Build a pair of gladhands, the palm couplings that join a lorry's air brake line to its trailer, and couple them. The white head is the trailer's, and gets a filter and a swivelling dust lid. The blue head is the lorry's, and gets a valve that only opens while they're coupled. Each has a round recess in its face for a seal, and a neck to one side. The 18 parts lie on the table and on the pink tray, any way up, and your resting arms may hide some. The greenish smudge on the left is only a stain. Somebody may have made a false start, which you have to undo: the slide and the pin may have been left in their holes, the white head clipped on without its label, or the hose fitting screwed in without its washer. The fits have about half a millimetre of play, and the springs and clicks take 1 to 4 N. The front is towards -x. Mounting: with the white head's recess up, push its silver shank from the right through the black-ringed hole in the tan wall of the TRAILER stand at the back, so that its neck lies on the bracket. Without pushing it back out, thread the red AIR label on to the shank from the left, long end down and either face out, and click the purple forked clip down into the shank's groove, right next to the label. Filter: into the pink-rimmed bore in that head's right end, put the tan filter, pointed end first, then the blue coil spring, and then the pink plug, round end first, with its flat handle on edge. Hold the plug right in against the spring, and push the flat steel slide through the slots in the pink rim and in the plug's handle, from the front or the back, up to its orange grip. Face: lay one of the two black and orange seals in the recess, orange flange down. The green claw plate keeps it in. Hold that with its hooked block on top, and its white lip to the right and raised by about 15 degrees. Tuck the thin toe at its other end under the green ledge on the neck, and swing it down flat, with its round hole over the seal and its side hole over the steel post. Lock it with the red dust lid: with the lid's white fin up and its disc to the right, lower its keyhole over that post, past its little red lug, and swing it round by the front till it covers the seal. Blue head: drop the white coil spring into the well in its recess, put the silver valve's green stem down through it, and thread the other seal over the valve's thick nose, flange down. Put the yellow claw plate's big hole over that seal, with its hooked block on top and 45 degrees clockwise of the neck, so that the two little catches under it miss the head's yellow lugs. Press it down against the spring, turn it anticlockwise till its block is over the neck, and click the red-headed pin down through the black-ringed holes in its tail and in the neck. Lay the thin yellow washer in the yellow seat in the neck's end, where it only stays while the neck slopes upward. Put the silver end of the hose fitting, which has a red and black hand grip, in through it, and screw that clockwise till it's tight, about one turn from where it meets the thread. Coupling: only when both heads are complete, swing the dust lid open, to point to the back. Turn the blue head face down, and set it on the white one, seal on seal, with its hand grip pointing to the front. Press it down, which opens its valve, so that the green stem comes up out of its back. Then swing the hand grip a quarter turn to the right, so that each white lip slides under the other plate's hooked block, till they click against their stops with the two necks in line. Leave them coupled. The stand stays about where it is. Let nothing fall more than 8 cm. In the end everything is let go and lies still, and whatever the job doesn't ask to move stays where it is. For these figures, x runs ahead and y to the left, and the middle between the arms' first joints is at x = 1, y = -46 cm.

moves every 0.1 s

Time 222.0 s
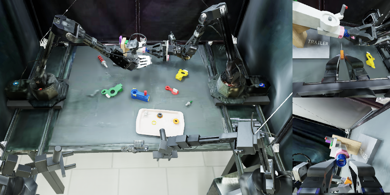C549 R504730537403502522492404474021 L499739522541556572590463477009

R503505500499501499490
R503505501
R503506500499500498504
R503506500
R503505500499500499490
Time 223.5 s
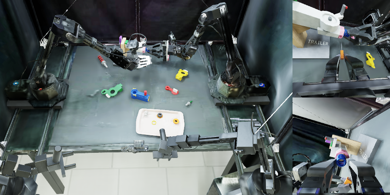C549 R504730537403502522492404474021 L499739522541556572590463477009

R503505500
R503505499499500499490
R503505499
R502505500499500499504
R502505500
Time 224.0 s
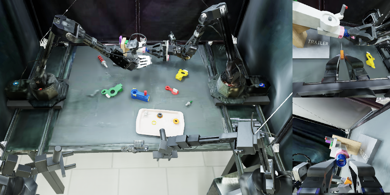C549 R504730537403502522492404474021 L499739522541556572590463477009

R501506500499500498490
R499506500
R499506500499500499504
R500505500
R500504501499500499490
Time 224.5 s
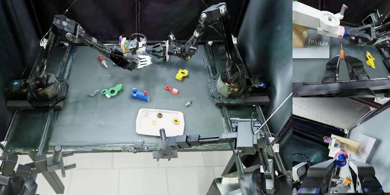C549 R504731537403503522491404474021 L499739522541556572590463477009

R500504501
R500504501499500499504
R499502500
R500503501499500500490
R500503501
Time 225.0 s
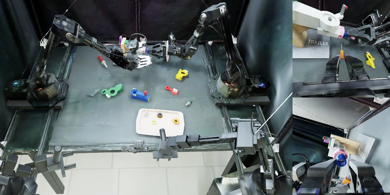C549 R504731538403504522491404474021 L499739522541556572590463477009

R499502501499500500504
R499502501
R499503500499500500490
R500502501
R500503501499500500504
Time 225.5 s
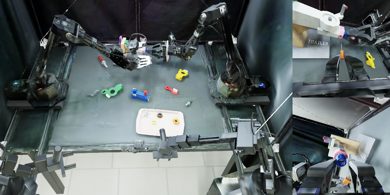C549 R504731538403503522491404474021 L499739522541556572590463477009

R499502500
R499503500499500500490
R499503500
R500503501499500500504
R499503500
